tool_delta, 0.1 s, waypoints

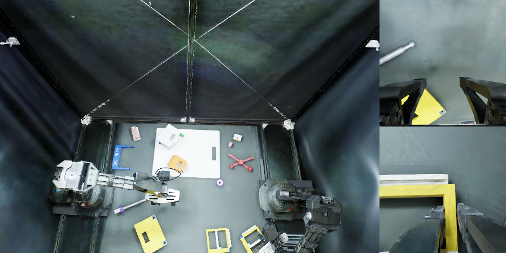R 370 1238 16, -31 76 57, 87 -1 49, 9. L -86 1175 140, 10 99 -13, 99 -11 -5, 54. Camera 1254, 2 91 42, 100 -3 0

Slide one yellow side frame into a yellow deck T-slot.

R500500501500500500491 L411451517507489467474
